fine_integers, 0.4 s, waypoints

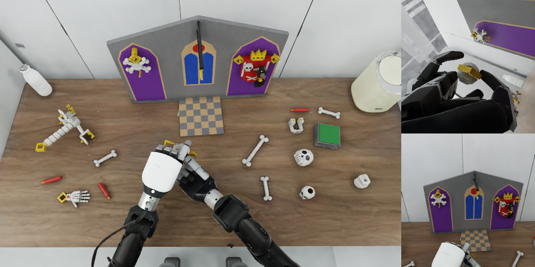R 420 51 112, 58 56 59, 57 23 -79, 35, tips -9 128 179, -7 183 173, -12 129 110, -34 125 105, -51 127 109. L 419 53 116, 65 -35 -68, 43 -56 70, 58, tips 57 115 171, 52 195 164, 41 131 105, 62 128 97, 78 128 96. Camera 149 0 849, 41 0 -91, -1 -100 0
41973,5130,11186,-9411,2805,-9550,3477,-947,12759,17885,-666,18312,17307,-1226,12904,11042,-3410,12528,10500,-5079,12697,10889,41912,5286,11581,22348,9190,6666,5819,5669,11488,17137,5223,19510,16411,4055,13134,10502,6210,12804,9702,7793,12805,9585

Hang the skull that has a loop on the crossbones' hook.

41970,5137,11184,-9403,2809,-9542,0,-954,12705,17897,-663,18297,17305,-1226,12904,11034,-3410,12528,10500,-5079,12697,10889,42034,5188,11572,22331,9161,6719,5412,5675,11457,17138,5231,19542,16409,4055,13134,10502,6210,12804,9702,7793,12805,9584
